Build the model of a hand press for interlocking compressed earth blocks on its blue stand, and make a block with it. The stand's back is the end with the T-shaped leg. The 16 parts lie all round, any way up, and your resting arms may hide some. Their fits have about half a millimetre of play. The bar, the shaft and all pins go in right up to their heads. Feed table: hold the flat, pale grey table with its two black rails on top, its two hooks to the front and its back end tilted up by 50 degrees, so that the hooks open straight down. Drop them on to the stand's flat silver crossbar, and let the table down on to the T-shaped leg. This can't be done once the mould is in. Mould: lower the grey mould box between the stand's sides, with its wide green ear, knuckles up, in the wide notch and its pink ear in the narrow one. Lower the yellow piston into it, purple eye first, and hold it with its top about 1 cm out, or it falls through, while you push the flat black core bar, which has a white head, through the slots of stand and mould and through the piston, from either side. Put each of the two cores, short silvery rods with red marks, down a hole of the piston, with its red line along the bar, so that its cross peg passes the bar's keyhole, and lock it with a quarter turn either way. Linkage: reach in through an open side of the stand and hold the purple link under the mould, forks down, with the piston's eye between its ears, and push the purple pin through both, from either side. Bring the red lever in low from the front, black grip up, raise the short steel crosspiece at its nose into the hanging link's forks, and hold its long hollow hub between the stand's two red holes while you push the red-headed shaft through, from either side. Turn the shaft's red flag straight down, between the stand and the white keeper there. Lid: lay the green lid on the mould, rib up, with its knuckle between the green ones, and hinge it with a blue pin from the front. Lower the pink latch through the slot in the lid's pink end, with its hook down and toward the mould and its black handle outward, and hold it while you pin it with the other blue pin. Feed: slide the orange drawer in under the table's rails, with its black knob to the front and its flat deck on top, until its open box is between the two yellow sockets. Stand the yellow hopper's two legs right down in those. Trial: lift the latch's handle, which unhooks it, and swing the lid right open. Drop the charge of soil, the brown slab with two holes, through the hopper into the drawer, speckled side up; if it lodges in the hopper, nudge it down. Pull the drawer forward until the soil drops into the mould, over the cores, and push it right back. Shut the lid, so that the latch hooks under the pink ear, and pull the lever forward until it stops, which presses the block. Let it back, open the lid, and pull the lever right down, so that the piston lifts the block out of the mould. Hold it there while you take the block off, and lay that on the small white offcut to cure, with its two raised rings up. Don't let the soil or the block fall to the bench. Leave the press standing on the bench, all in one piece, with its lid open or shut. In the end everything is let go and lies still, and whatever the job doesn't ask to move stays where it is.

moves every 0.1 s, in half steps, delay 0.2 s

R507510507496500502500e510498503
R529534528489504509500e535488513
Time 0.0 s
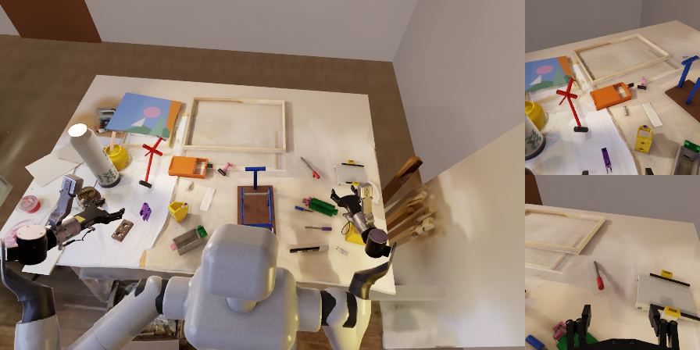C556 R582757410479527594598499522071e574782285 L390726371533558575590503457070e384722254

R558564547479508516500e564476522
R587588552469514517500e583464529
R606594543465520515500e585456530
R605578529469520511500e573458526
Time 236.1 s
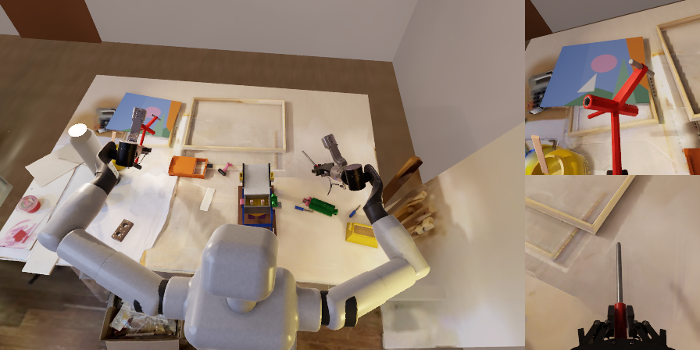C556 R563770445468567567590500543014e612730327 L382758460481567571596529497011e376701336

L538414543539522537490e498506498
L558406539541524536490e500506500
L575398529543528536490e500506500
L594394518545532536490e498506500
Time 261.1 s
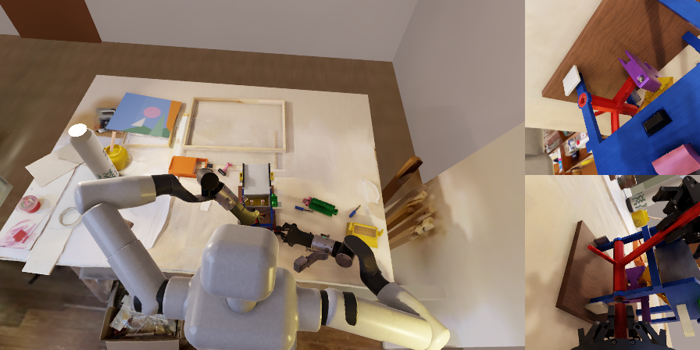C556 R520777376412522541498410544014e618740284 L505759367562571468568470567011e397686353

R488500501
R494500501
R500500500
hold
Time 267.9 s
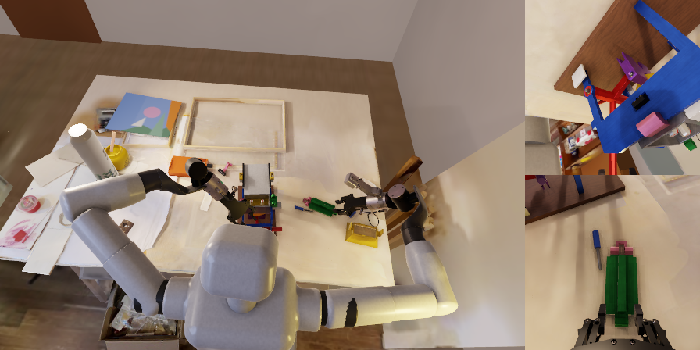C556 R580776402435571528540501591034e622724304 L497750370563571468568470567031e392684348

hold
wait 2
R492504503
R488510505
R479520508
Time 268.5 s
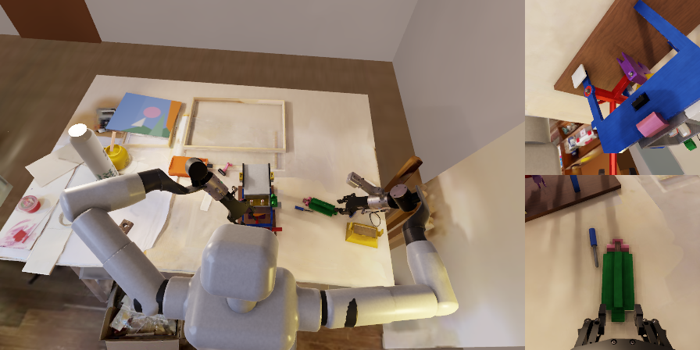C556 R581776403435571529541501591034e622724304 L497750370563571468568470567031e392684348

R473530509500500498500
R470534507
R470534507
R474530506
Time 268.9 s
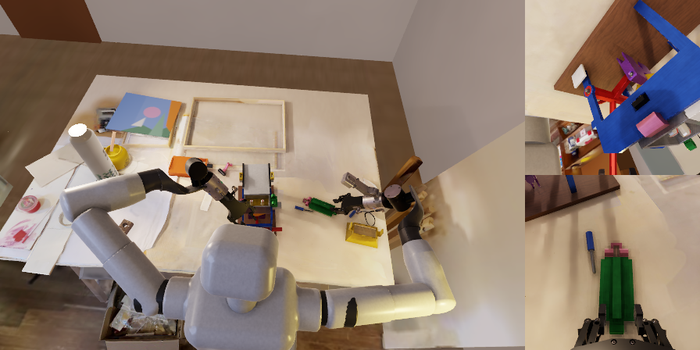C556 R577780405436571529541500591034e621726306 L497750370563571468568470567031e392684348

R478524506
R486516503498500500488
R492512501498500500488
R498508500500502498491
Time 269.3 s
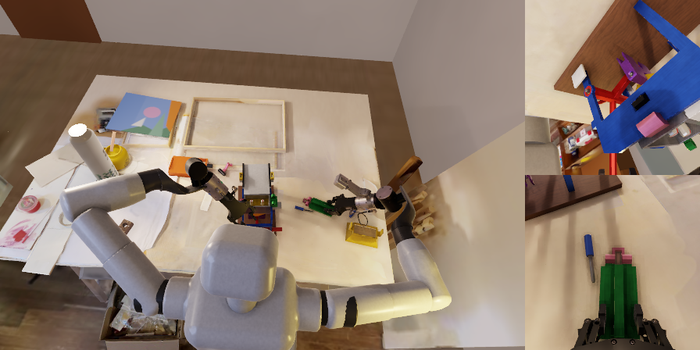C556 R572784406436571529541500591032e620728308 L497750370563571468568470567031e392684348

R500506500
R502504498498500500477
R504504498498500500477
R502504500500500500488
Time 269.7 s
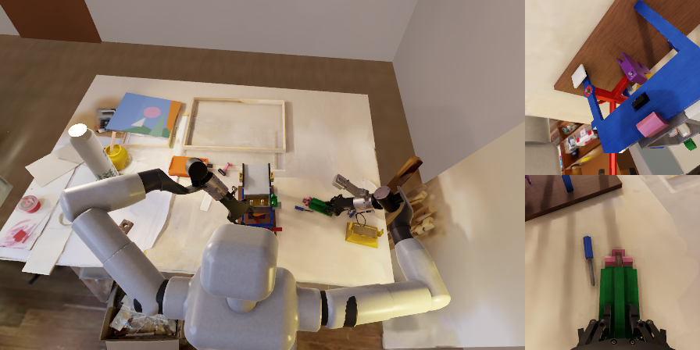C556 R571785407436571529541500591017e620728308 L497750370563571468568470567031e392684348

R500504500500500498489
R502504500500500498489
R502504500500500498489
R502498500
R502494498
R500476498
R500460500
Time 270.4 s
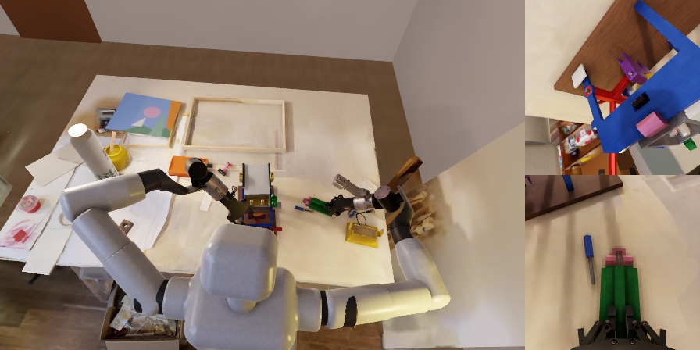C556 R571785407436571529541500591012e620728309 L497750370563571468568470567031e392684348

R500430504e506472497
R500412504e506468497
R502396504
R500392504
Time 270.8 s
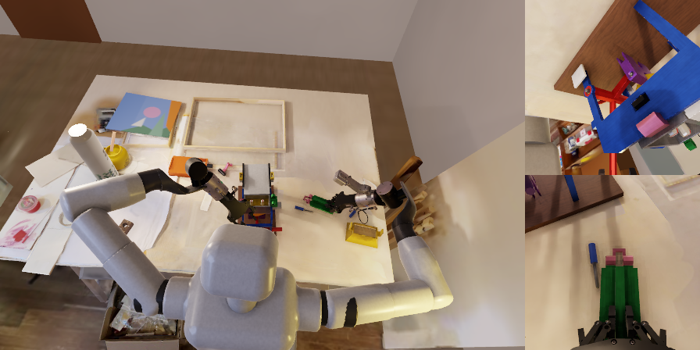C556 R571777406436572528541501591012e621725308 L497750370563571468568470567031e392684348

R503388506
R501388506
R501386506
R501386506
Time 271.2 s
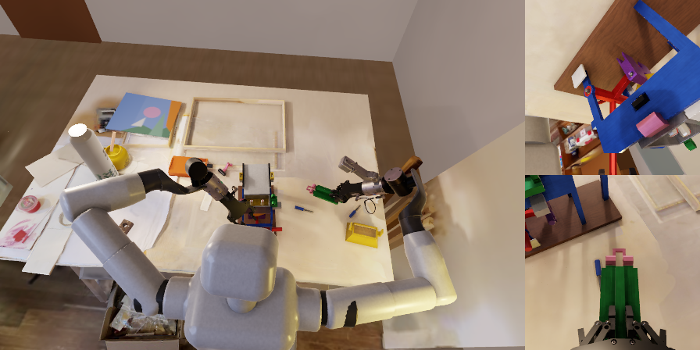C556 R572757406436572527541501591012e621720309 L497750370563571468568470567031e392684348

R501394506
R504400504
R506424503
R506444503
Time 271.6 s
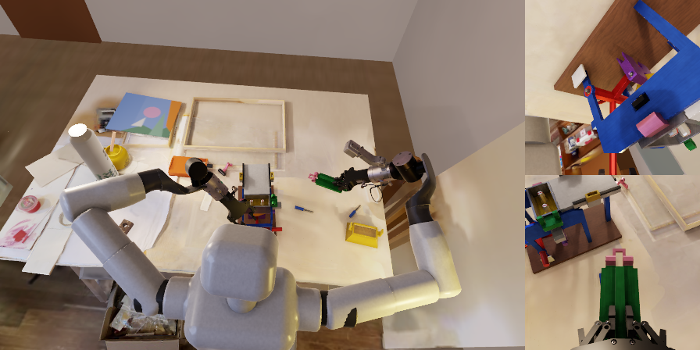C556 R571737406436572527540502592012e621712312 L497750370563571468568470567031e392684348

R502470502
R502486502
R500496502
hold
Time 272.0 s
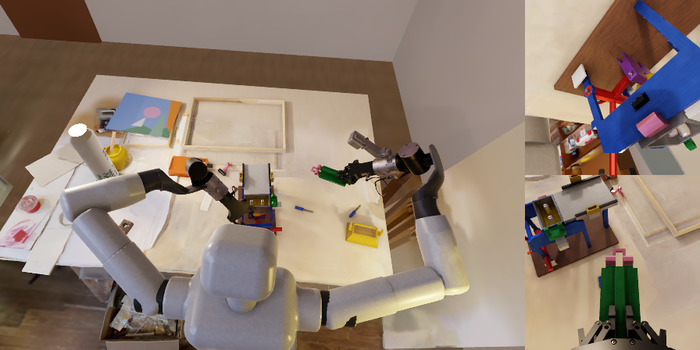C556 R572729406436572528541500591012e620703311 L497750370563571468568470567031e392684348

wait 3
L482490504504498502500e486496483
L446468507512492503500e457492446
L422452503518488504500e436496415
L438456500516490503500e447502425
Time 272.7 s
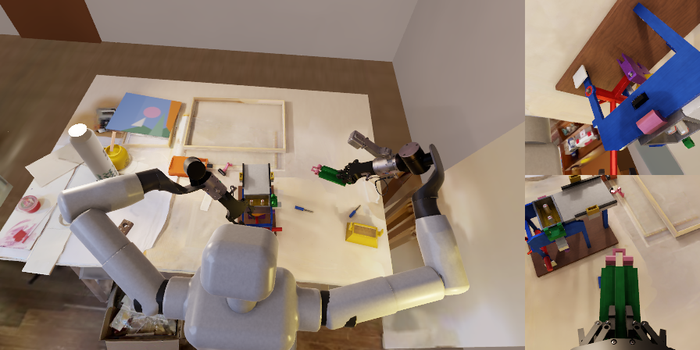C556 R572729406436572528541500591012e620703311 L495748371563572471567469567031e390683345

L474476496508496499500e474502462
L494496497
L500502496
L500502498
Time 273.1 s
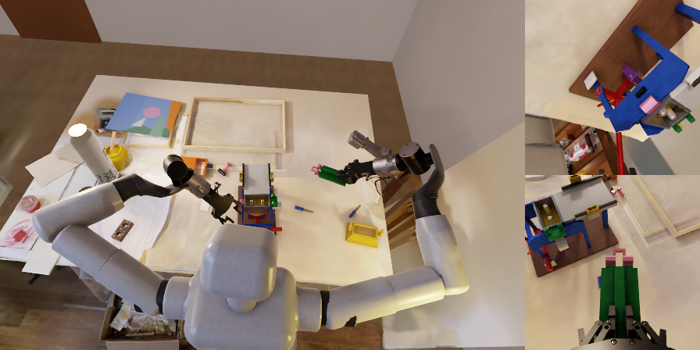C556 R572729406436572528541500591012e620703311 L485741371563575480564464568031e382683334

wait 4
R460502504502492500490e495496514
R356514505504472498490e481484554
R239536482504448496490e459476596
R181560435500436496490e440476618
